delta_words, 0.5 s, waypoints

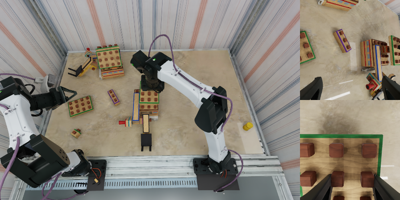R 7 678 452, 0 96 28, 100 0 -2, 45. L -350 615 369, 53 63 57, 77 -64 -2, 69. Camera 845, -1 87 49, 100 1 0

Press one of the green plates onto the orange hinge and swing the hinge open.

R left 3 down 8 near 1 tipnear 1 ccw 2 tipleft 1 close 45 L right 0 tipaway 0 open 1
